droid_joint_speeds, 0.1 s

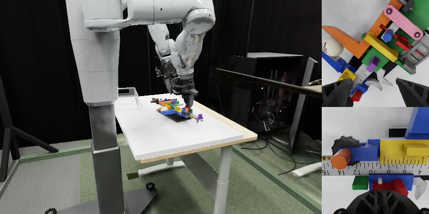R joints 2 -76 -32 -91 -22 -15 50, 421 13 89, 20 6 -98, -19 98 2, 0. L joints -38 -77 88 -104 50 -7 25, 379 142 133, 3 -36 -93, 67 70 -25, 52. Camera -75 -883 422, 33 89 -32, 94 -35 0

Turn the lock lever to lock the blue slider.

[0.00, 0.00, 0.00, 0.01, 0.00, -0.01, 0.00, 1.00, 0.00, 0.00, 0.00, 0.00, 0.00, 0.00, 0.00, 0.34]
